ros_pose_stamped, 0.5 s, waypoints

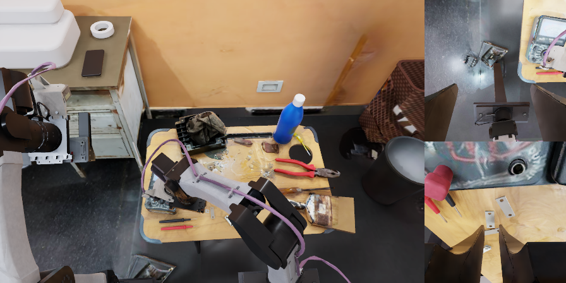R 226 -14 25, 0 0 -100, 97 -24 0, 17. L 278 266 304, 46 -3 -89, -1 -100 3, 87. Camera -7 -30 847, 49 -3 -87, -5 -100 1
right_pose: {position: {x: 0.2260, y: -0.0139, z: 0.0255}, orientation: {x: -0.786, y: -0.618, z: 0.000, w: 0.002}}
right_gripper: {position: 0.0167}
left_pose: {position: {x: 0.2784, y: 0.2665, z: 0.3037}, orientation: {x: 0.972, y: -0.001, z: 0.235, w: 0.014}}
left_gripper: {position: 0.0870}

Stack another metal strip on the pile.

right_pose: {position: {x: 0.2248, y: -0.0134, z: 0.0120}, orientation: {x: -0.784, y: -0.621, z: 0.003, w: 0.000}}
right_gripper: {position: 0.0164}
left_pose: {position: {x: 0.2784, y: 0.2664, z: 0.3038}, orientation: {x: 0.972, y: -0.001, z: 0.236, w: 0.014}}
